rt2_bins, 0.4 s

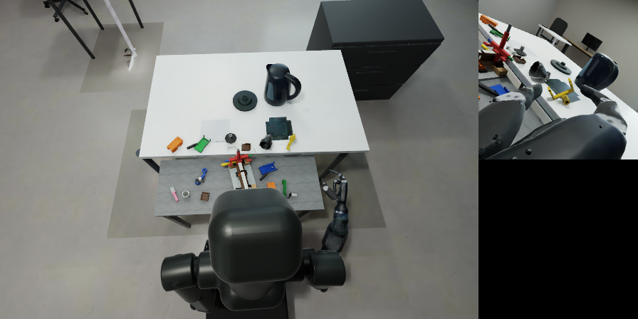R 355 -360 156, 75 66 -2, 57 -64 51, 44, tips -1 95 168, -4 159 182, -10 98 117, -31 99 119, -48 100 120. L 282 15 0, 23 -97 -13, 97 22 2, 15, tips -7 114 157, -7 157 166, 8 110 110, 33 113 109, 41 114 111. Camera 40 24 1092, 40 1 -92, -2 -100 -2

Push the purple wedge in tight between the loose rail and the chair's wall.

0 128 128 128 128 128 128 111 128 128 128 128 128 128 128 128 128 128 128 128 128 128 128 133 129 128 128 128 128 255 128 128 128 128 128 128 128 128 128 128 128 128 128 128 128
